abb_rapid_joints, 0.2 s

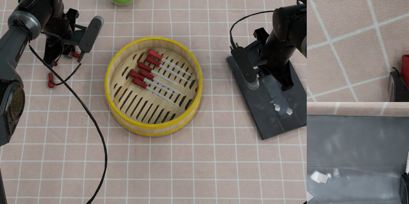R joints 9 111 -73 0 56 -99, 357 -238 31, 0 1 -100, 95 32 0, 0. L joints -10 128 -99 -1 65 102, 439 216 11, 1 -1 -100, -92 38 -1, 11. Camera -14 6 865, 35 1 -94, -3 -100 -2
T_ROB_R: MoveAbsJ [8.6,111.3,-73.3,0.3,56.5,-99.3], vmax, fine, tool0;
T_ROB_R: g_MoveTo 0.0;
T_ROB_L: MoveAbsJ [-10.2,127.6,-99.2,-0.5,64.7,102.5], vmax, fine, tool0;
T_ROB_L: g_MoveTo 10.7;

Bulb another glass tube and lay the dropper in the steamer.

T_ROB_R: MoveAbsJ [8.5,110.5,-74.5,0.1,59.1,-99.3], vmax, fine, tool0;
T_ROB_L: MoveAbsJ [-10.1,126.7,-100.9,-0.7,68.3,102.6], vmax, fine, tool0;
T_ROB_L: g_MoveTo 0.0;
